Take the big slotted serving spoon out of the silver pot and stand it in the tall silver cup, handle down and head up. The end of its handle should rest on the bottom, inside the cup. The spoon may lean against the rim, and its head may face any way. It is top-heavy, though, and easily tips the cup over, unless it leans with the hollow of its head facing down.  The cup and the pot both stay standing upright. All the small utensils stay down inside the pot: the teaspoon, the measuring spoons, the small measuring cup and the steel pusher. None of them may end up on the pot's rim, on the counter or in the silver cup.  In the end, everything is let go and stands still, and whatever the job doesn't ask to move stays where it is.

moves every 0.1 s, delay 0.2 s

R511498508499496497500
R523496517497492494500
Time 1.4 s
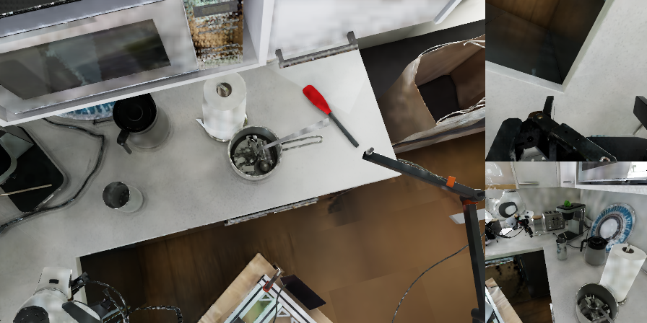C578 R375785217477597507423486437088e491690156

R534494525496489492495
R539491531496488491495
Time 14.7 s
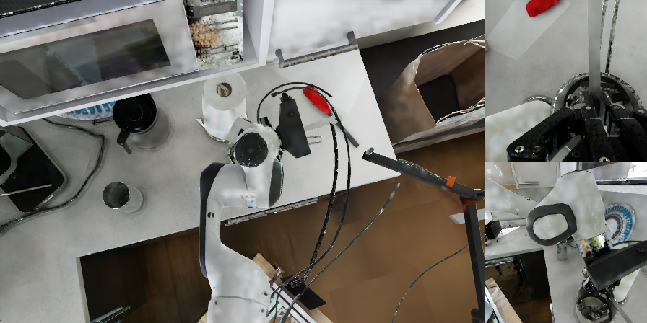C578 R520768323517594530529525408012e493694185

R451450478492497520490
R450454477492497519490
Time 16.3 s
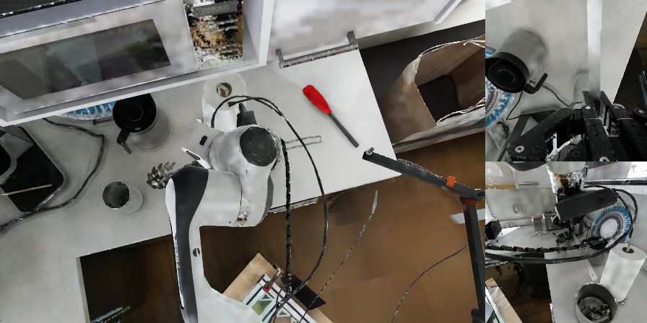C578 R469734297459591508526520406012e493691174

R466489483494503510490
R474492486495503508490
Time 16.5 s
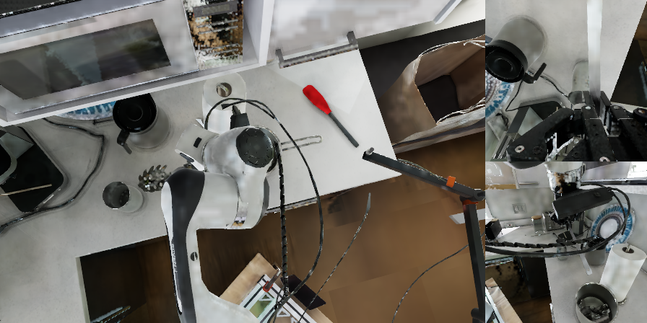C578 R463731294454589505526519405012e493691172

R473493485494503508490
R473494485494503508490
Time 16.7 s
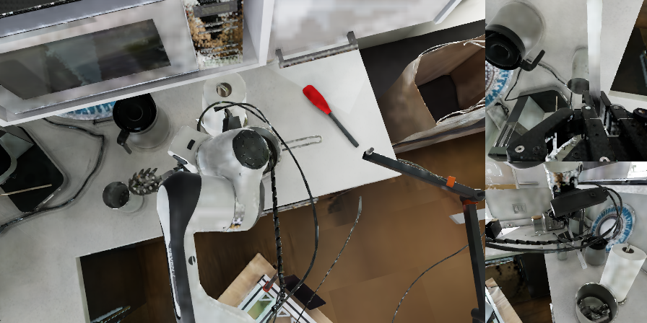C578 R458730292450587504525519405012e493691172

R472495485494502508490
R475496486494502507490
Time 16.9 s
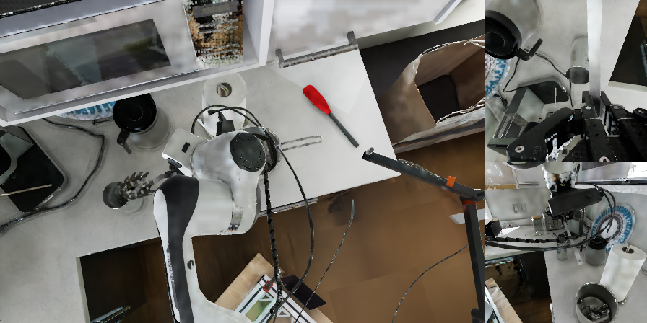C578 R454729289446584502525518405012e494691170

R483497491495503505490
R487498493496503504490
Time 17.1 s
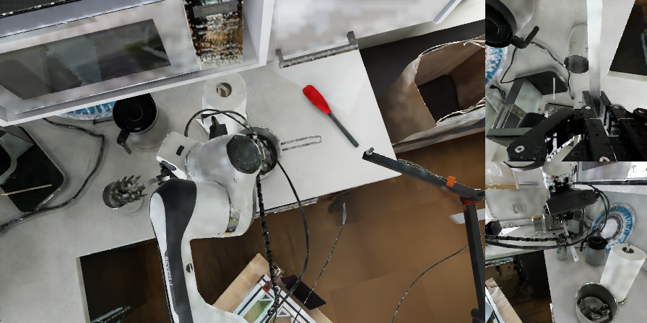C578 R448728286442581499525517405012e494690169

R490498495496504504490
R491499496496504503490
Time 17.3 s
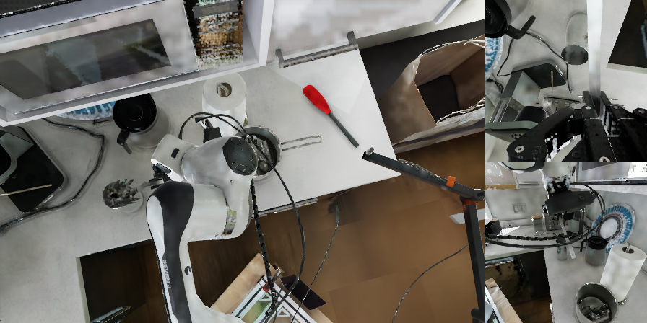C578 R445727285440580498525516405012e494690168

R492499498496504503490
R493500499497503502490
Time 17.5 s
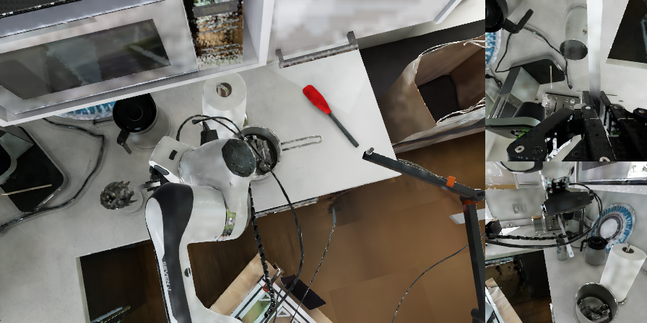C578 R443727283438579497525516405012e494690167

R493500500497503502490
R494500500497504502490
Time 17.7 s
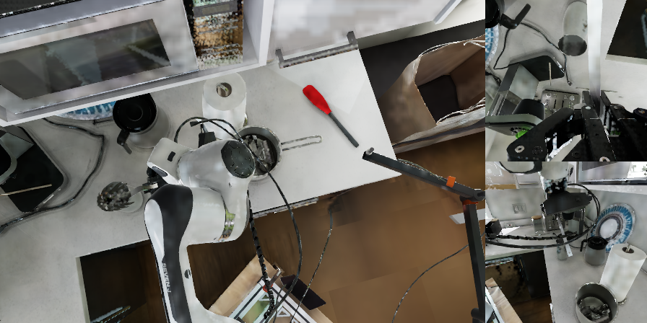C578 R442727282437578496525515404012e494690167

R494499501497504502490
R497499502498504501490
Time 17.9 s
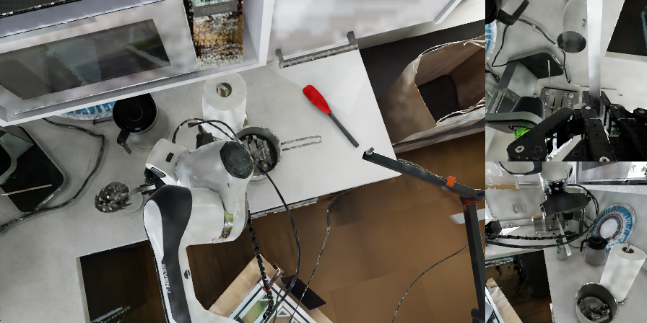C578 R440727281436577495525515404012e494690167

R499499504498504501490
R501500505498504500490
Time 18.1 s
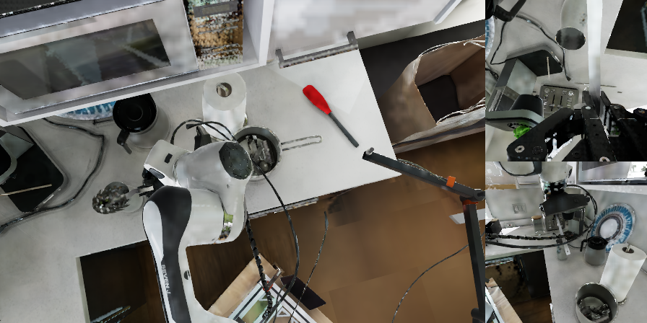C578 R439726280435576494525514404012e494690166

R502500506498504500490
R502501507498504500490
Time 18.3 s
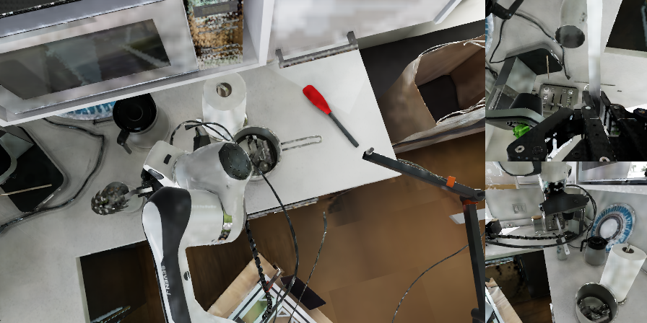C578 R439726280435576494525514404012e494690166

R502500507498504500490
R502500507499504500490
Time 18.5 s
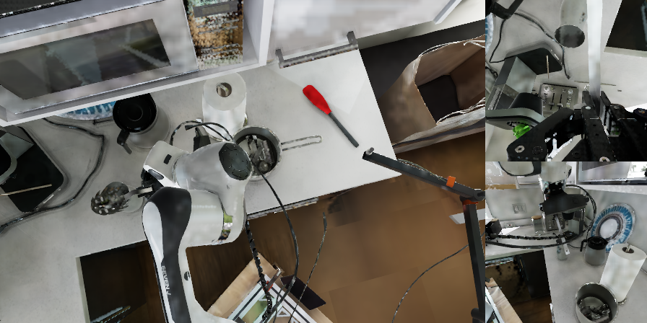C578 R438726280435575494525514404012e494690166

R502501507
R502501507
